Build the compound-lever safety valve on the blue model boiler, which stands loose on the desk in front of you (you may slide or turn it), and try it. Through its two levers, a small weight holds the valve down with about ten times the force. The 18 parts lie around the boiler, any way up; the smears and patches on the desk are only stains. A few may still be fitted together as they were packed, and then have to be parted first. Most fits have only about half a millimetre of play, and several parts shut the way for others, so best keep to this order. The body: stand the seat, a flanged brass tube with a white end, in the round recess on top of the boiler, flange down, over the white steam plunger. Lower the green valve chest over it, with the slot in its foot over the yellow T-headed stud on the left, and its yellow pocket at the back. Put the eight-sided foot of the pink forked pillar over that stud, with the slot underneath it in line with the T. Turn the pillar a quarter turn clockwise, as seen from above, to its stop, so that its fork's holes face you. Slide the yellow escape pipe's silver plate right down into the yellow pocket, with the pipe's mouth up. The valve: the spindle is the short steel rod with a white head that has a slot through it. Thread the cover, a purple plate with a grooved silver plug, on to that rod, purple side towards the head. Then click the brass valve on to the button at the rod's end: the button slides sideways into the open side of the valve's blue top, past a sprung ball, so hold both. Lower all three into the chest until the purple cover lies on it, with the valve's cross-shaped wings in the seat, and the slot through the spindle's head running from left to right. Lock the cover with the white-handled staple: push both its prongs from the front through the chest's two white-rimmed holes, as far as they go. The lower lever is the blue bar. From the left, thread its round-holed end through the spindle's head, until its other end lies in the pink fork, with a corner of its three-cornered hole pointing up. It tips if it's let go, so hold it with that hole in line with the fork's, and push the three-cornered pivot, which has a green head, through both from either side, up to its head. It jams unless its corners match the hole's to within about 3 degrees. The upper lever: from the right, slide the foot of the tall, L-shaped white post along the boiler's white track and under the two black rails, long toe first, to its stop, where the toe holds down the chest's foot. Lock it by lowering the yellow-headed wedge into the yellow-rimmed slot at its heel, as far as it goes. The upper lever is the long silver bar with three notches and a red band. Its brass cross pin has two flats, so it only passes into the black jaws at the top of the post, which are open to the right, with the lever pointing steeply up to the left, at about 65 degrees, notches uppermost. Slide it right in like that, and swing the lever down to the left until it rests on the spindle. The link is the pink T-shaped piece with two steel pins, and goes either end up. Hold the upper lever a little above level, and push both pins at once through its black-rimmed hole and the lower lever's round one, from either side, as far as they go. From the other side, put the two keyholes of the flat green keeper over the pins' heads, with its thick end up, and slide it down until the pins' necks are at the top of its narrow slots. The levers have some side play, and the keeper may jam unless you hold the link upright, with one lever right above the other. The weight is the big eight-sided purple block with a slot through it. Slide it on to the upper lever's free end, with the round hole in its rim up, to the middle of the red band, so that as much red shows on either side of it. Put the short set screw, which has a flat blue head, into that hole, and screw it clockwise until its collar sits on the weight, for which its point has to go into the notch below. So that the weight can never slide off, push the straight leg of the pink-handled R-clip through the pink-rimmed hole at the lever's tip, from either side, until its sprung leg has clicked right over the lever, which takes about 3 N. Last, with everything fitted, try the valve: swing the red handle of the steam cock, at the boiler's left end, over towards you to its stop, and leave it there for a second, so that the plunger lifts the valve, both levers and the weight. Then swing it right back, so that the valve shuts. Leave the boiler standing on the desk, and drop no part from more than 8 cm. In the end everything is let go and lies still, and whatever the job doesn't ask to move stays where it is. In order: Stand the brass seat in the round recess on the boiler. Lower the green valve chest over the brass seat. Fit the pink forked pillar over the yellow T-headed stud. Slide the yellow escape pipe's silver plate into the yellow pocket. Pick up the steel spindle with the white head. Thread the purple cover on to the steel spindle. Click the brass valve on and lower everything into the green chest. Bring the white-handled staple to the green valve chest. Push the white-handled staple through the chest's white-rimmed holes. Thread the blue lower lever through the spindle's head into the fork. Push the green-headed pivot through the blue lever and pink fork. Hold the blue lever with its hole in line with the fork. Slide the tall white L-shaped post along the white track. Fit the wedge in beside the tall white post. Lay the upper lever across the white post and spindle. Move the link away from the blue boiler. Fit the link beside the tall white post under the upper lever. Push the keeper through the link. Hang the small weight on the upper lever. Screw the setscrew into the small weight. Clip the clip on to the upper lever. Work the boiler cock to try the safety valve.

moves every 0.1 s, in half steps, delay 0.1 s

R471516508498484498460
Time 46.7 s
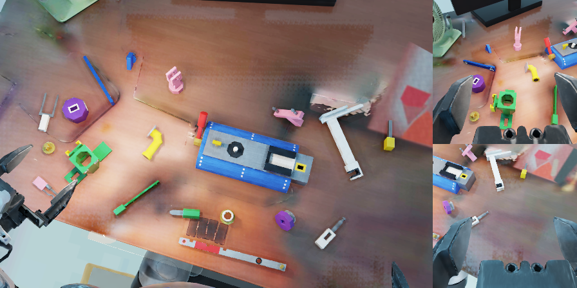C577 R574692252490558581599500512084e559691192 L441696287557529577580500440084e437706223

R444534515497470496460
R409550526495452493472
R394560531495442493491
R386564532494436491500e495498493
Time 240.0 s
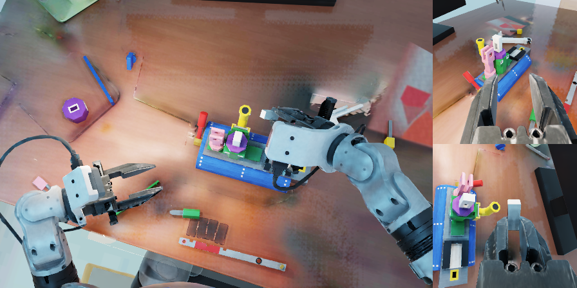C577 R521693305437556554528451583012e570659240 L479701283593515533534495406032e447711228

R513508473500486488490
R526518444498474478490
R538528413497458464490
R539536399498448458490
R524542404497442454490
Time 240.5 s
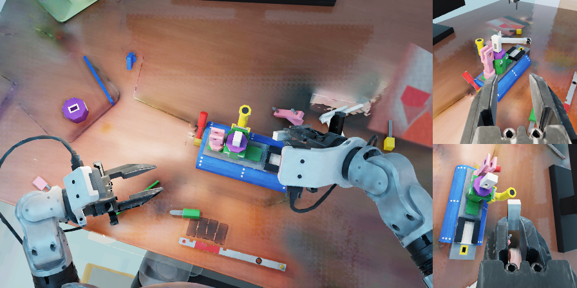C577 R527695295439565544507448585012e573656235 L480701282593515532533495406032e447711228

R510546415497440452490
R497550431497442452490
R494550440497444452490
R481552453497444452490
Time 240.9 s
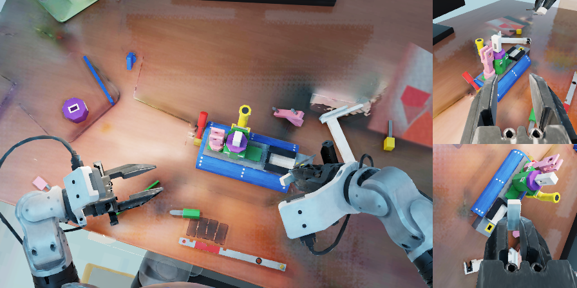C577 R529702282448582524463453580011e573655232 L480701282593515532533495406032e447711228

R472552463497444452490e482524552
R461556477496446450490e469532573
R453554489499448451490
R432552509501448451490
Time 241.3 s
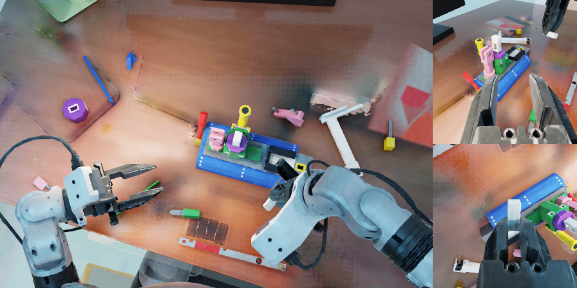C577 R522711276467594506426470560011e568658243 L480701282593515532533495406032e447711228

R425558523500452449490
R428556530499460453490
R445550533500468457490
R478530525501484473490
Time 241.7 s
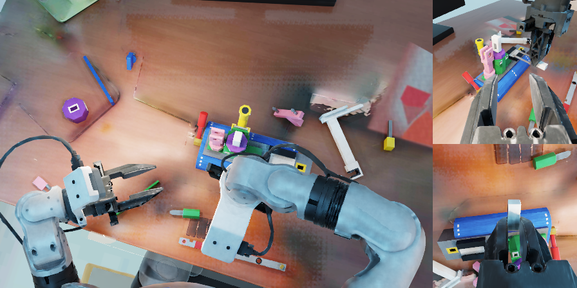C577 R507718278488599500407489535012e552662259 L480701282593515532533495406032e447711228

R499514515501494485490
R513504506501502494490
R506504501
R504502499
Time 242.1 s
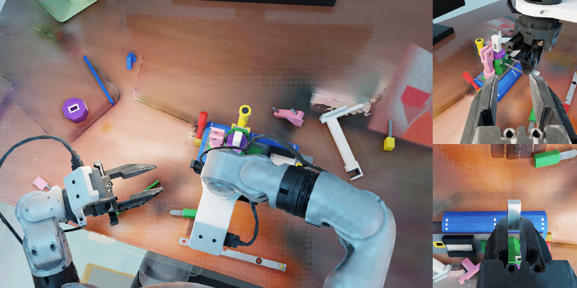C577 R504722280499600500404499528012e544663263 L480701282593515532533495406032e447711228

R504502499
hold
hold
R504502499
R504502501
R502502502
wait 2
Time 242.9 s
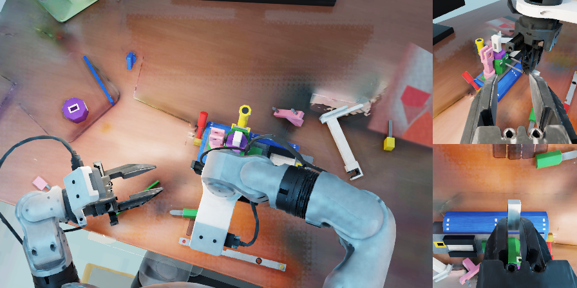C577 R504722280500600500404500528012e544663263 L480701282593515532533495406032e447711228

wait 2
R500500502494500503490
R503500504487500507490
R500498502487500509490
R498498500491500506490
R496500503495500505490
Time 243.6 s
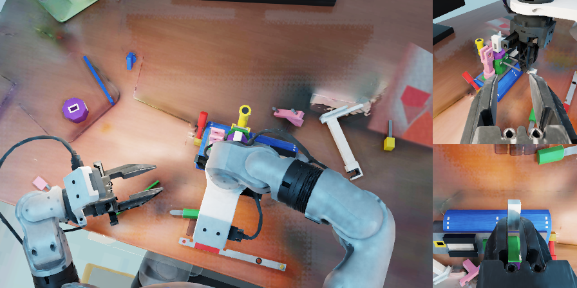C577 R505722282498600496404499528012e544664263 L480701282593515532533495406032e447711228

R498500502
Re496490503
R495500497e496490501
hold
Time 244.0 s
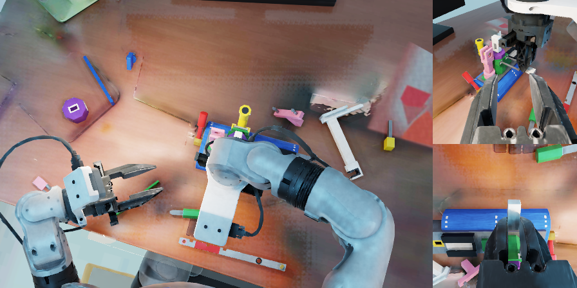C577 R505722282497600495404499528012e544663263 L480701282593515532533495406032e447711228

R499502496
R497500496
hold
hold
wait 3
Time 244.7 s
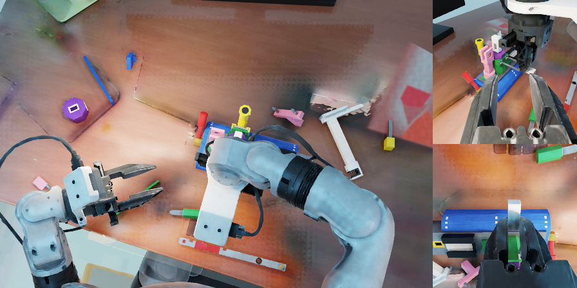C577 R505722282497600494404499528012e543663263 L480701282593515532533495406032e447711228

hold
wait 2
R500500502
R499500506
R502500508
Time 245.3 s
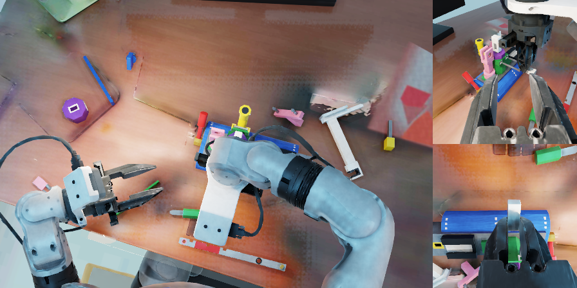C577 R505722282496600494404498528012e543663263 L480701282593515532533495406032e447711228

R502500508
R502498508
R502500510
R502500512
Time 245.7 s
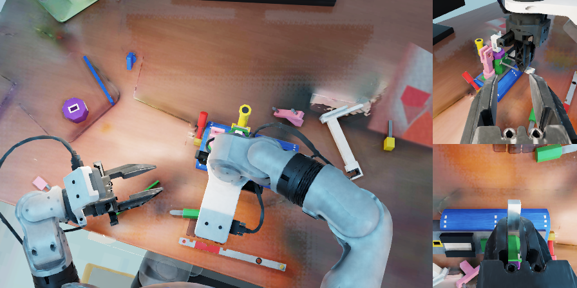C577 R505722283497600493404499527012e543663263 L480701282593515532533495406032e447711228

R500500500500500500490
hold
hold
hold
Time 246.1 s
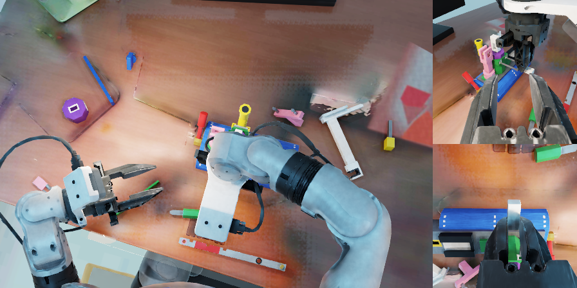C577 R505722283496600493404498527011e542663263 L480701282593515532533495406032e447711228

hold
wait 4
R498500500
R495500497500502502490
R497500496
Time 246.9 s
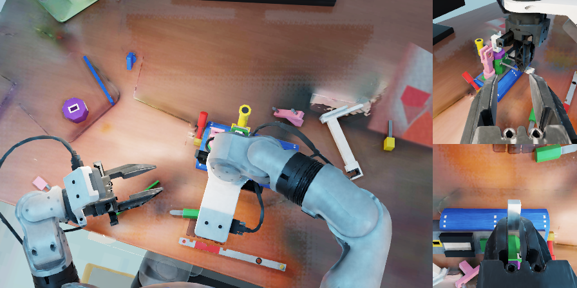C577 R505722283496600493404498527011e542663263 L480701282593515532533495406032e447711228

hold
hold
hold
hold
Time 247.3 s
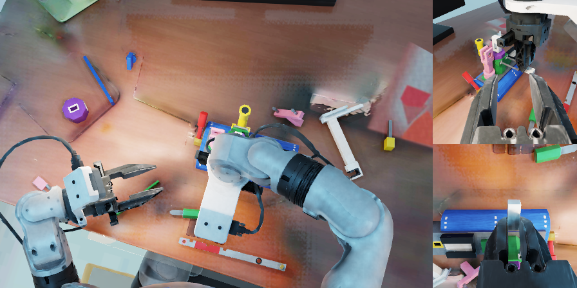C577 R505722283496600493404498528011e543663263 L480701282593515532533495406032e447711228

R498500502
R501500504
R501502506
R501502506
R501502506
R500500500
